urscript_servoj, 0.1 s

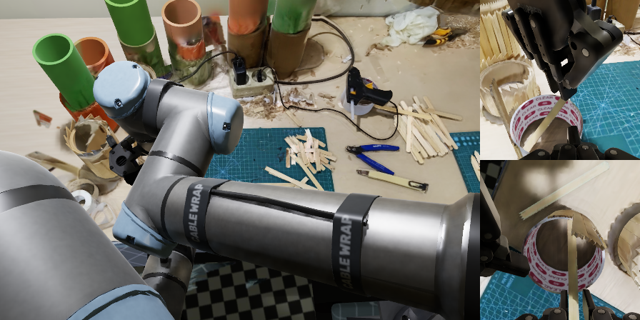R joints -23 -114 -99 -67 85 -54, 359 69 72, 2 -19 -98, 85 52 -8, 17. L joints -138 -127 -152 59 122 -24, 293 70 61, 83 -13 -54, -16 -99 0, 0. Camera 76 -4 767, 39 -5 -92, -5 -100 3
servoj([-0.3933, -1.9878, -1.7284, -1.1611, 1.4755, -0.9421]) # right
rq_move(205) # right
servoj([-2.4166, -2.2179, -2.6582, 1.0356, 2.1349, -0.4254]) # left
rq_move(255) # left

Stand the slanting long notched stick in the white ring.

servoj([-0.4425, -1.8922, -1.7978, -1.1277, 1.4842, -0.8813]) # right
rq_move(187) # right
